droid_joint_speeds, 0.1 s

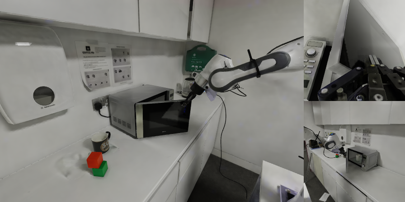R joints -3 -7 0 -127 10 150 -20, 627 -14 232, 51 6 -86, -18 98 -3, 0. Camera 301 697 549, 60 -72 -36, -77 -64 0

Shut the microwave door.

[-0.07, 0.28, -0.05, 0.34, 0.04, -0.09, -0.03, 1.00]
